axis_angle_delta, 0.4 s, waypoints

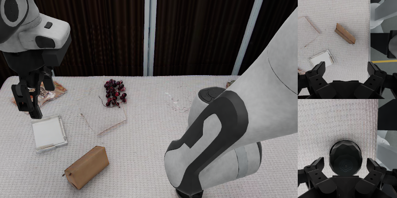R 286 -121 64, 0 0 -100, -100 2 0, 85. L 327 245 318, -2 -2 -100, -100 0 2, 85. Camera -86 9 735, 72 0 -69, 3 -100 3

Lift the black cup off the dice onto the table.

right position: 0.1 0.0 -1.5; rotation: -0.14 -0.99 0.03 0.2
